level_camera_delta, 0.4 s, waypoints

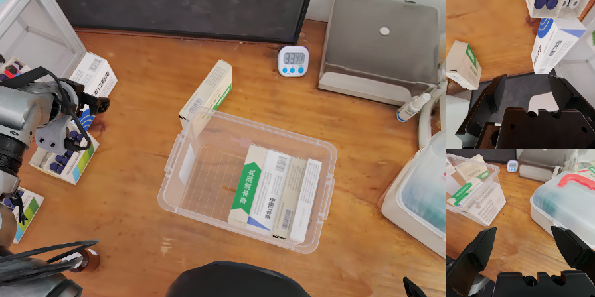R 306 533 -10, -19 59 78, 98 8 17, 82. L -247 572 302, 9 85 52, -93 -12 34, 66. Camera 722, 0 94 33, 100 0 0

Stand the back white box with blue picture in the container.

R500500500 L441533517505506510501
